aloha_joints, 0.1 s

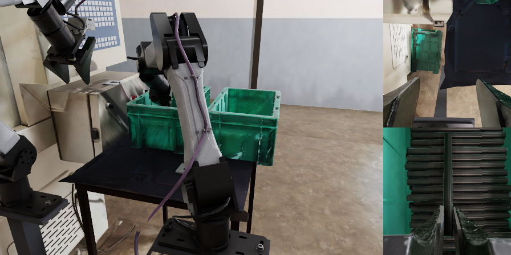R joints 37 125 98 -15 32 23, 501 46 118, 83 -4 -56, -3 -100 2, 10. L joints -7 62 74 -65 -4 -6, 241 207 259, 61 -1 -79, -1 -100 0, 61. Camera -418 -317 424, 89 27 -37, 29 -96 -1
[-0.127, 1.084, 1.285, -1.127, -0.074, -0.102, 0.70, 0.641, 2.182, 1.718, -0.254, 0.551, 0.404, 0.11]

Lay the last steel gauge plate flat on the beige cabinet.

[-0.127, 1.084, 1.285, -1.127, -0.074, -0.102, 0.70, 0.647, 2.157, 1.697, -0.295, 0.518, 0.412, 0.00]
